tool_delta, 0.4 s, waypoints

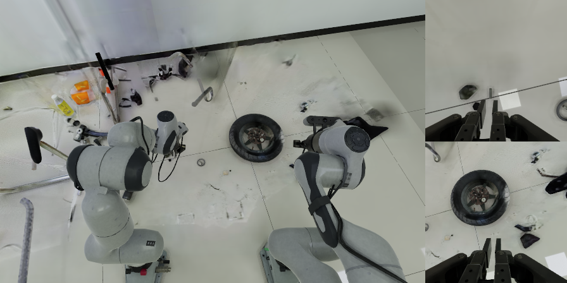R 379 875 468, -1 90 43, 100 2 -3, 10. L -178 1207 586, 0 100 -1, 100 0 -2, 14. Camera 1256, 2 88 48, 100 -2 0

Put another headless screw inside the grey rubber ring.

R496515485500506499499 L500501499500500500501
